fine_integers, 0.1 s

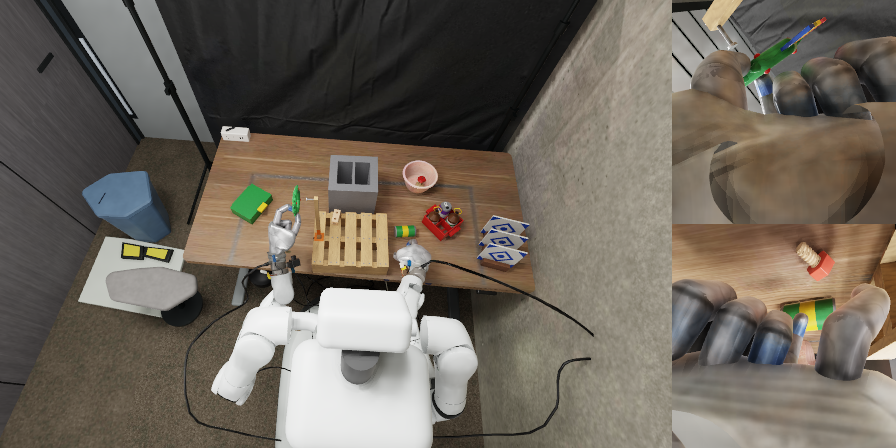R 428 -203 59, 40 31 -86, -62 79 0, 54, tips -52 -138 220, -55 -211 221, -19 -163 136, 2 -167 131, 22 -172 125. L 419 205 341, 66 -69 31, 69 71 14, 10, tips -37 152 211, -41 189 216, -11 152 137, 10 155 132, 31 158 127. Camera -179 42 1379, 48 2 -88, 6 -100 1
42817,-20347,5885,-8583,24865,2324,5380,-5240,-13774,21982,-5529,-21052,22091,-1858,-16312,13644,151,-16725,13103,2200,-17171,12544,41888,20540,34070,5907,11372,-5738,964,-3679,15232,21088,-4116,18854,21615,-1072,15221,13656,969,15512,13167,3061,15819,12666

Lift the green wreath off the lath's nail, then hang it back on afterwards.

42801,-20366,5868,-8598,24875,2316,5576,-5233,-13800,21982,-5512,-21020,22091,-1858,-16313,13644,151,-16725,13103,2199,-17171,12543,41996,18832,33973,5859,11299,-5387,0,-3690,15202,21109,-4083,18775,21592,-1072,15221,13656,969,15512,13167,3061,15819,12666
